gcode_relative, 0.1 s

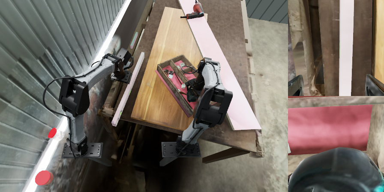R 290 -358 150, -5 1 -100, -89 -45 4, 84. L 395 59 150, 26 -7 -96, -29 -96 -1, 68. Camera -145 -45 922, 48 -2 -87, -1 -100 2

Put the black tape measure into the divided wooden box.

T1 G91 G1 X0.6 Y-1.4 Z-1.5 A0.0 B0.1 C-0.8 S42.5
T2 G91 G1 X1.2 Y-2.0 Z-4.2 A0.0 B0.0 C-0.1 S67.6
